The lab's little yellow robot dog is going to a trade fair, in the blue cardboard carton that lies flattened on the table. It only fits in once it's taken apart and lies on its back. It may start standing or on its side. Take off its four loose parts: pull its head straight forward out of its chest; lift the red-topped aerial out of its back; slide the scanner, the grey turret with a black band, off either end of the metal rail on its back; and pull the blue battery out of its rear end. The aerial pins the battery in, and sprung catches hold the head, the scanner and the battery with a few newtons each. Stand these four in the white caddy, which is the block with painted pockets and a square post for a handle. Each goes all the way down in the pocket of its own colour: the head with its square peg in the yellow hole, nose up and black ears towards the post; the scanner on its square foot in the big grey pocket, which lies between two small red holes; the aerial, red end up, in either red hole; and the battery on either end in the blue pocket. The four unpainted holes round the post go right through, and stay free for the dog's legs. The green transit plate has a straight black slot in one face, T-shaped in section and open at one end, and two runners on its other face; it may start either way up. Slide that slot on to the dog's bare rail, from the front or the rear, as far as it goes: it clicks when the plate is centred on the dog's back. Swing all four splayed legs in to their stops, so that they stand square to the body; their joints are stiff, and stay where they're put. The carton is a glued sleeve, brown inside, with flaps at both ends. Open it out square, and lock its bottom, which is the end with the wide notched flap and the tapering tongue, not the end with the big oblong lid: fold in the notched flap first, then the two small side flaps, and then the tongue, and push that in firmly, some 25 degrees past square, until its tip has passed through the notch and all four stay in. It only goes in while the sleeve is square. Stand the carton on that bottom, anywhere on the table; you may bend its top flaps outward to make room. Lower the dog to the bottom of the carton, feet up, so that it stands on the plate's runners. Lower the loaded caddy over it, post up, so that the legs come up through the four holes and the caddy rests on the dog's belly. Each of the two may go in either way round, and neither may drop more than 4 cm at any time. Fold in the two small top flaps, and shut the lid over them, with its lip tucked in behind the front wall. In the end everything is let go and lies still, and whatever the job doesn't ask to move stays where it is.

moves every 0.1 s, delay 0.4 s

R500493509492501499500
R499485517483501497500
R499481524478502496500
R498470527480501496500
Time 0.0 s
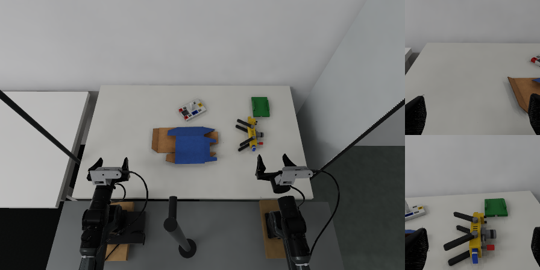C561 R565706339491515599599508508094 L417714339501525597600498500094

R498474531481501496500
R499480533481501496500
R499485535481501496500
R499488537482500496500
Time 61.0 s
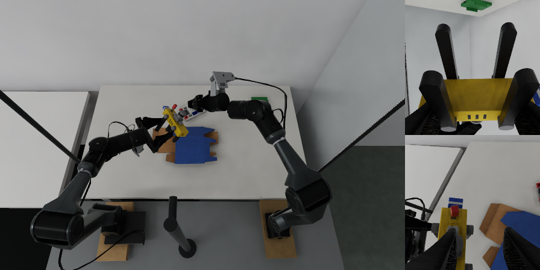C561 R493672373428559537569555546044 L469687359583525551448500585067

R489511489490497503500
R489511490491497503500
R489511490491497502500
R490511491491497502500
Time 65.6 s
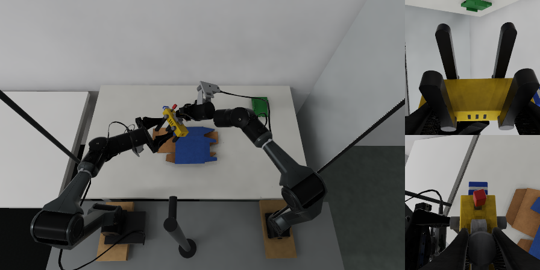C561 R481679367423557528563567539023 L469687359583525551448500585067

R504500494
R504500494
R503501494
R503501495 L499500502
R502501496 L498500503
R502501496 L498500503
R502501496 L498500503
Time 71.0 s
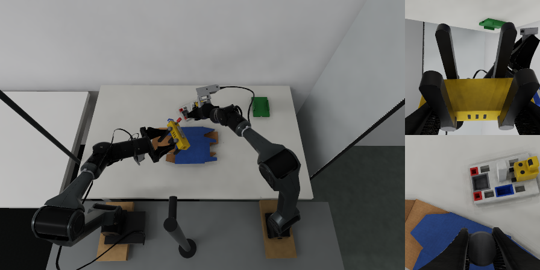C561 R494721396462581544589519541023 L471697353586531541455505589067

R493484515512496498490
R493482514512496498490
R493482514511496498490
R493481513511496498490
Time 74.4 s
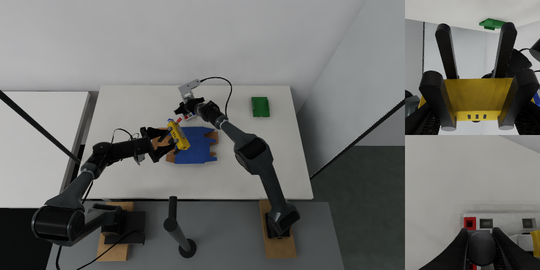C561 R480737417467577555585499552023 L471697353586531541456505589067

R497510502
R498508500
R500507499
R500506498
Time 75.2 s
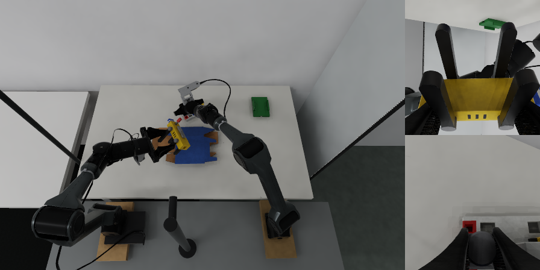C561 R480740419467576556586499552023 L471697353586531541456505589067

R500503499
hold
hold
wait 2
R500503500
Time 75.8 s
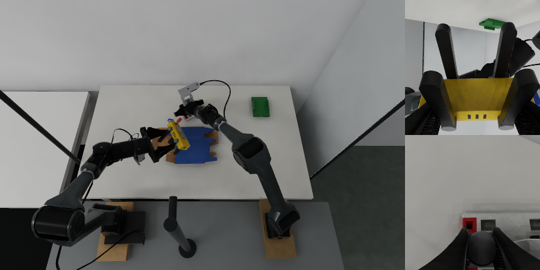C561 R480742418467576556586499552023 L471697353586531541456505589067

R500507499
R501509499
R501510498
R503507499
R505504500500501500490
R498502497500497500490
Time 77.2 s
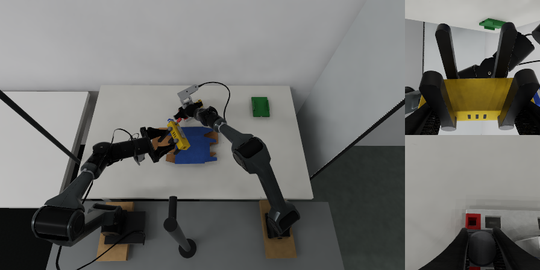C561 R478744417465576555584499555023 L471697353586531541456505589067

R502508499499497499490
R502508498499496499490
R503507499
R504506500
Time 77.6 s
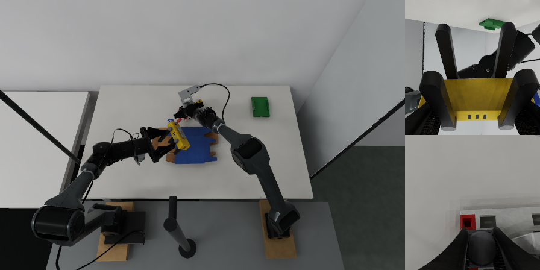C561 R479745418468575557587500549023 L471697353586531541456505589067

R504505500
R504504500
R504504501
R503503501
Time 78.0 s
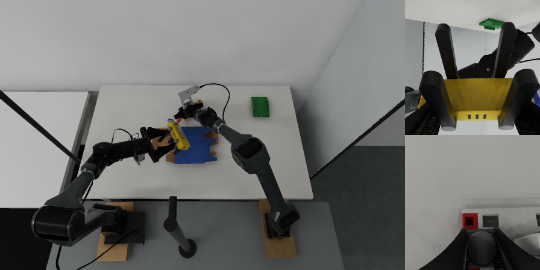C561 R479745417467576556586499552023 L471697353586531541456505589067

R503502501
R502502501
R502501500
R502501500
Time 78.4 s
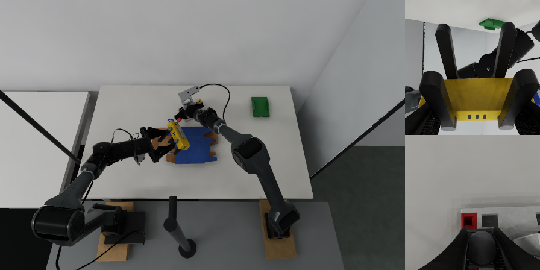C561 R479746417467576556586500552023 L471697353586531541456505589067

R502501500
hold
hold
hold
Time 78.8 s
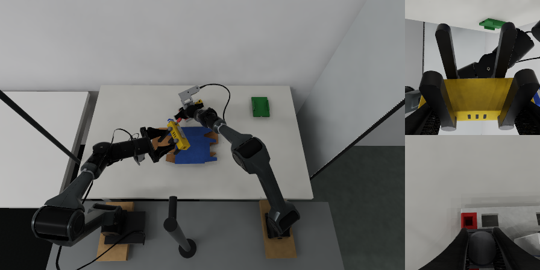C561 R479746417466576556586500552023 L471697353586531541456505589067

hold
R499497500501500500514
R499494501501500500509
R499488501501500500505
R498482501502500501500
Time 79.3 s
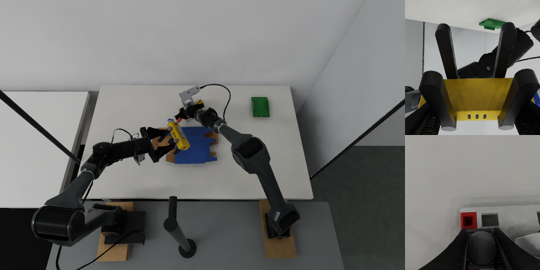C561 R480747417467576556586500552023 L471697353586531541456505589067

R499469498
R500456495503500501500
R505443488502500503500
R508437483501501504500
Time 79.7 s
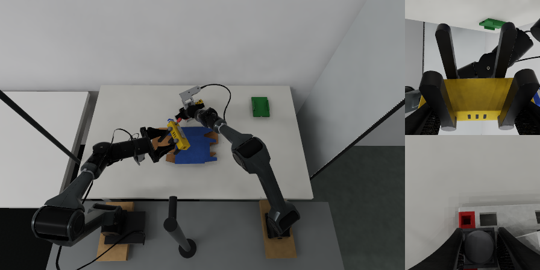C561 R481747417467577555586500551032 L471697353586531541456505589067

R513438476497502506500
R516443472493503508500
R517448467490503512500
R517451465488503515500
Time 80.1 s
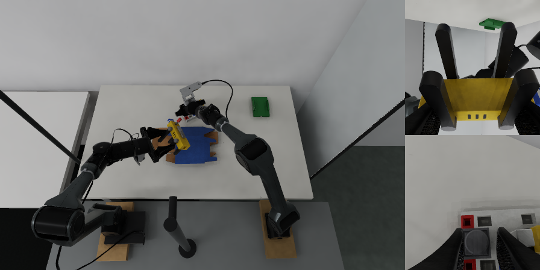C561 R482735416467575557586500551032 L471697353586531541456505589067

R516454464488502517500
R513455463488501518500
R508459460488499519500
R504462457488498519500
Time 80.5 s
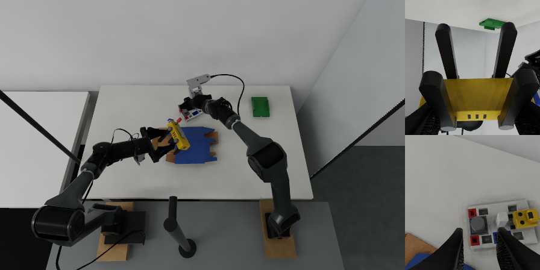C561 R488716408461575553588513546032 L471697353586531541456505589067

R496468453487496519500
R491472450486495519500
R484482451485493516500
R481490456485493513500
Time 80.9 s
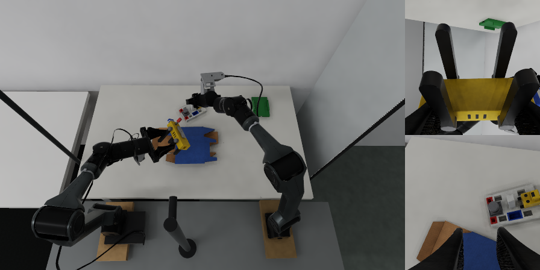C561 R493700397448571547585535540032 L471697353586531541456505589067

R481497462486493510500
R482501469488494508500
R482504472488494507500
R482506475488494506500
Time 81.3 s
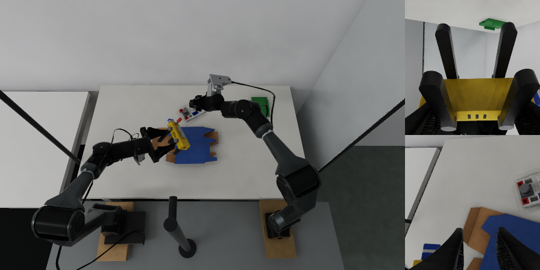C561 R493688383434565539575555537032 L471697353586531541456505589067

R483507477488494505500
R484507479488495504500
R484507480489495504500
R485507481489495504500
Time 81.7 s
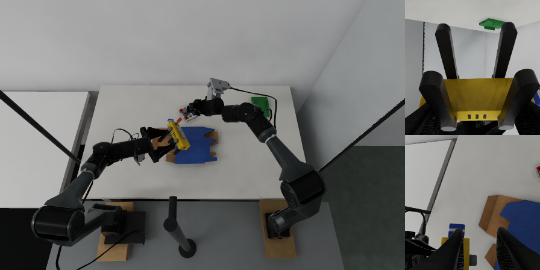C561 R490685376429562533570562535032 L471697353586531541456505589067

R485508481490495504500
R485508481490495504500
R486508483491495503500
R487508486492495502500
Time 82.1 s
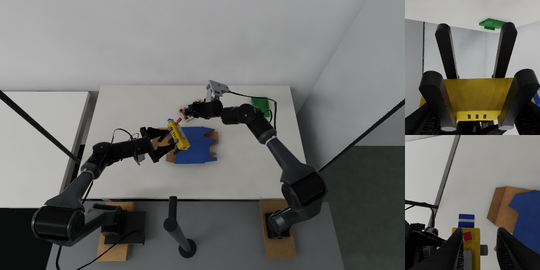C561 R489685372427562528568566532032 L471697353586531541456505589067

R488508488493495502500
R488508489493495502500
R488508490493495502500
R488508490493495502500
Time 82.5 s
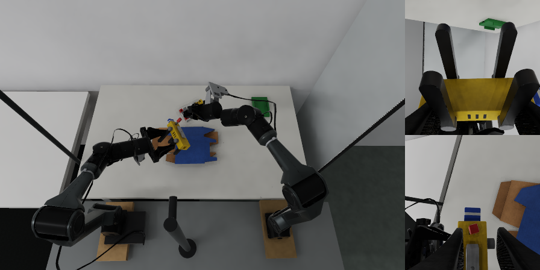C561 R488685370425561526566569530032 L471697353586531541456505589067

R490508492495496501500
R493507496497497500500
R496504499
R498502500
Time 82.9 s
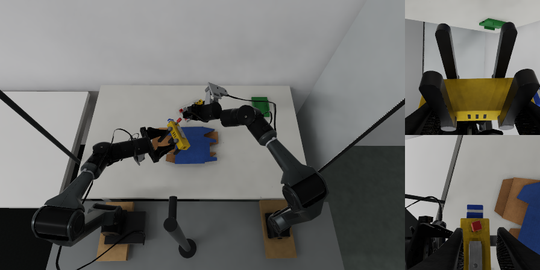C561 R487685368424561524565570529032 L471697353586531541456505589067

hold
hold
hold
hold
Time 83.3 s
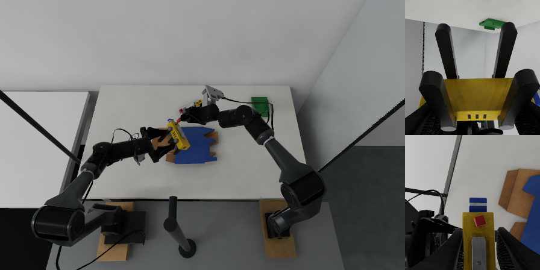C561 R485687367423561519564571528032 L471697353586531541456505589067

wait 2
R498508502502497501500
R495515505504494502500
R495519506504493503500
R498517508503496502500
R497509506505496503500
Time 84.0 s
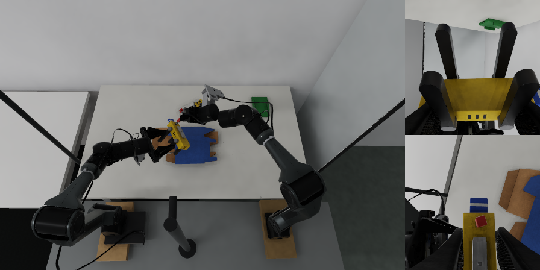C561 R485687367423561519564571529032 L471697353586531541456505589067

R494502503507495504500
R493500500507494505500
R493500499506494505500
R495501499504495504500
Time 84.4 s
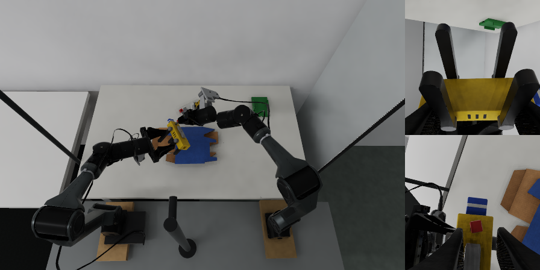C561 R482691367420558515559572537032 L471697353586531541456505589067

R496502501502498502500
R496503502
R497503502
R497501500
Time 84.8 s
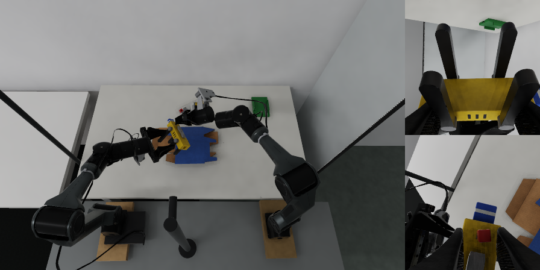C561 R479691368416553514552570548032 L471697353586531541456505589067

R498498498
R499497497
R499497497
R499497497
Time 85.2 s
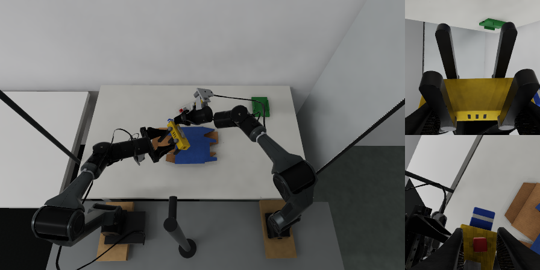C561 R478693369416553514552570549032 L471697353586531541456505589067

R499497497
R500498497
R500498497
R500499497
R500499497
